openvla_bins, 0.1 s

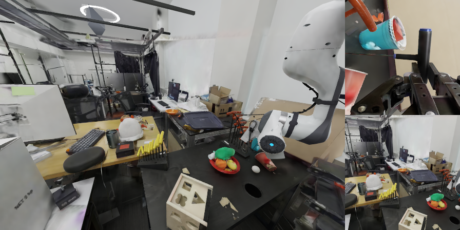R 589 135 668, 64 7 77, 43 -86 -27, 15. Camera 564, 1 -94 -35

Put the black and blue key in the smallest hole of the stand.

129 129 130 128 128 128 0
